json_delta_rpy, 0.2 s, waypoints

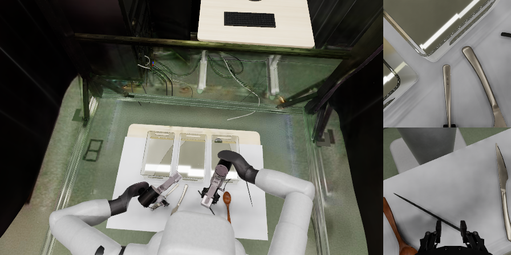R 268 -53 77, -47 20 -86, 39 92 0, 32. L 274 175 11, 17 -14 -98, -65 -76 -1, 6. Camera 46 20 1292, 46 3 -89, 9 -100 1

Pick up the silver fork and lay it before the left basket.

{"right": {"position": {"x": 7.4, "y": 25.2, "z": 1.5}, "rotation": {"roll": 1.9, "pitch": 5.2, "yaw": -8.1}, "grip": 0.46}, "left": {"position": {"x": -0.2, "y": 0.4, "z": 5.0}, "rotation": {"roll": 0.0, "pitch": 0.6, "yaw": 0.1}, "grip": 0.00}}
